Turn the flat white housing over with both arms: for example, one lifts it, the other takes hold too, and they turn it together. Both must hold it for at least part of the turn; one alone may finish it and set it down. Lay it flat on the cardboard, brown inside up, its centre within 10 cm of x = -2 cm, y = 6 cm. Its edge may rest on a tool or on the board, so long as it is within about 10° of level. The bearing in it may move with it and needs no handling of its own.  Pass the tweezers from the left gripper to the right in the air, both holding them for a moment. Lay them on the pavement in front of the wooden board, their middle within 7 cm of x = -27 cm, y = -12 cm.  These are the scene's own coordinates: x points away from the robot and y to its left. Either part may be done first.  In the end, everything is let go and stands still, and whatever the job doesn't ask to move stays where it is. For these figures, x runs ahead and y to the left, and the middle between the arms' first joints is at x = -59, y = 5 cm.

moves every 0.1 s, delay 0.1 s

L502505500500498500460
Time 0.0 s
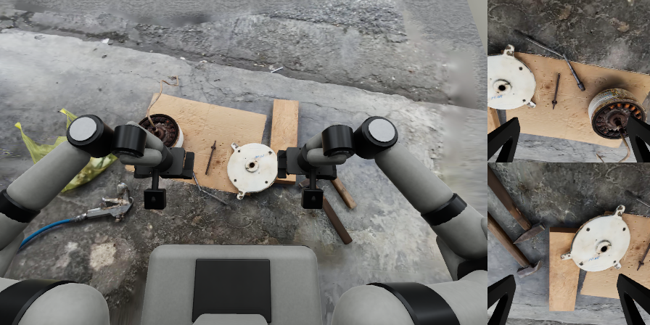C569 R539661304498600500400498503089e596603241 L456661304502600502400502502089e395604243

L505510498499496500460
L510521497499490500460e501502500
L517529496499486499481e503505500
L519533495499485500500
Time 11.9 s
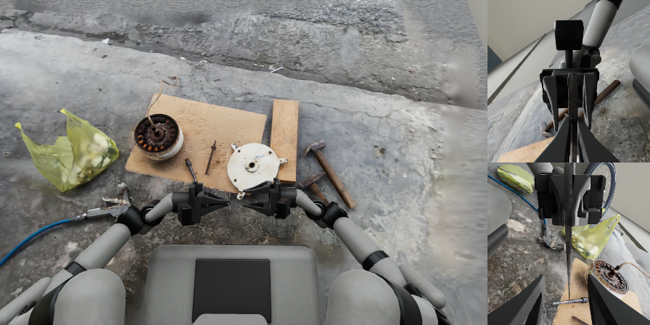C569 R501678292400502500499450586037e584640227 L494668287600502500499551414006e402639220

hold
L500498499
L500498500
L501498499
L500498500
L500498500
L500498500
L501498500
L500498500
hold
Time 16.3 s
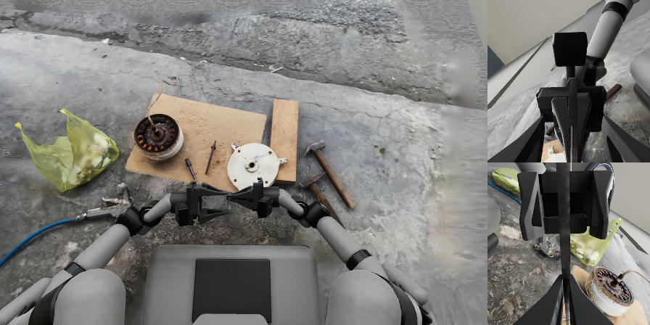C569 R490678293400501500500451587005e580644228 L492667286600499499500550414050e401638220

R517513500501499489495 L470505510502498504500
R522517502502498485495 L474508513503496506500
R524521503503498482495 L480507519505495507500
R523522502503498480495 L484509523505495508500
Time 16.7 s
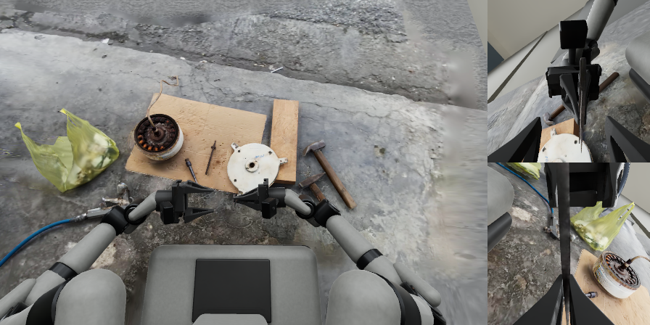C569 R496684292401516499491450586005e584640228 L482669289600504502499552415053e399635220

R522523501502498479495 L487510524505495508500
R523522502502498480495 L488508526506494508500
R523522502503498480495 L488509526506493508500
R522522501502497480495 L487509526506493508500
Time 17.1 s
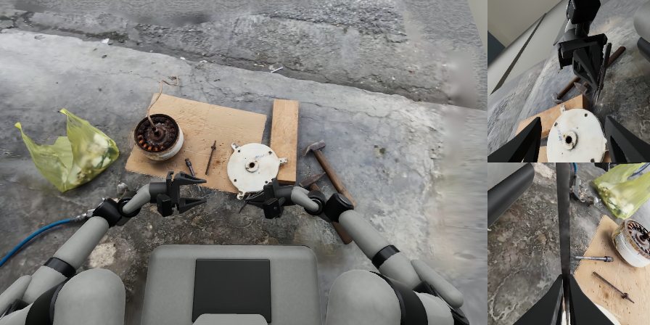C569 R505693293410544498475453584005e589634228 L477673297599515508498558419053e399635221

R522522500502497480495 L487510526506494508500
R522523500502497479495 L487509527506494508500
R522523500502497479495 L488508527506493508500
R522522500502497480495 L488508527506493508500
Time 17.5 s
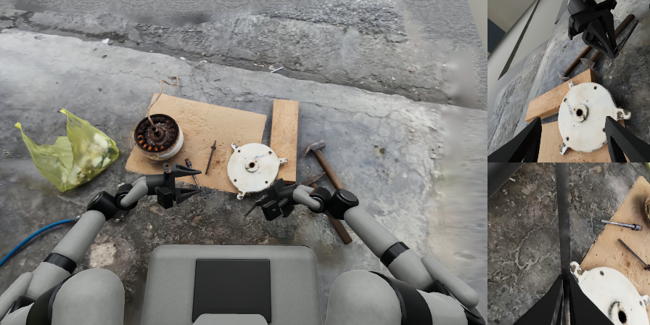C569 R514703293427568497459460582005e591629229 L472678305595525517497564424053e400637223

R522521500502498480495 L487508526506493508500
R522522500502498480496 L487508526506493508500
R522522500502497480495 L489506523505494507500
R522521501502497480496 L490505520504495505500
